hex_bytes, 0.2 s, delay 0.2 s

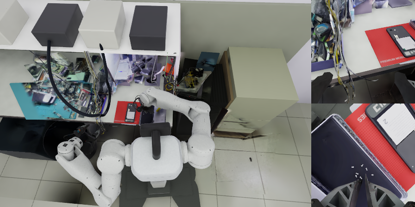R -110 1180 564, -18 98 6, -66 -17 73, 10. L -439 1103 412, 26 58 77, 94 2 -33, 82. Camera 1257, -2 88 47, 100 2 0

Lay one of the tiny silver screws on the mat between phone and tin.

7E282183A84D7BB7C9E37800800800800800800000
